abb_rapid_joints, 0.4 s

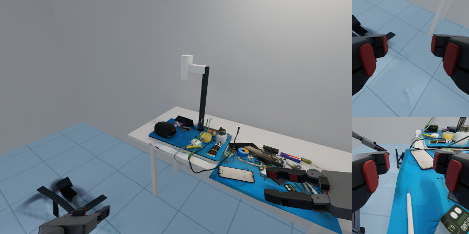R joints 154 -19 -8 55 3 72 -119, 617 -395 71, 47 83 -31, 87 -49 0, 106. L joints -82 -91 107 -96 22 43 -27, 709 413 -241, 75 0 -66, 0 -100 0, 106. Torso joints 435. Base. Camera 128 0 612, 90 -1 -44, -1 -100 2
T_ROB_R: MoveAbsJ [153.8,-18.8,-8.2,55.5,2.6,71.9,-118.9], vmax, fine, tool0;
T_ROB_R: g_MoveTo 106.0;
T_ROB_L: MoveAbsJ [-82.0,-91.3,106.5,-96.1,21.8,43.2,-27.1], vmax, fine, tool0;
T_ROB_L: g_MoveTo 106.0;
Set_torso [435.2];
Set_base [0.0,0.0,0.0];

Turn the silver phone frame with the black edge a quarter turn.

Set_base [19.2,-6.9,2.0];
